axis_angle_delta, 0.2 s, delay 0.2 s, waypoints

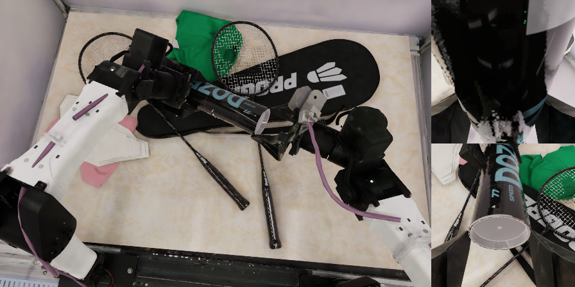R 356 -66 208, 42 87 -25, 90 -44 0, 65. L 439 92 144, 38 -40 -84, 83 -25 50, 62. Camera 154 23 771, 25 2 -97, 10 -99 0

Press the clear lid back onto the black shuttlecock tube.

right position: -0.1 0.3 0.2; rotation: 0.20 -0.59 0.78 0.7; gripper: 6.1
left rotation: -0.58 0.59 -0.56 0.8; gripper: 2.1
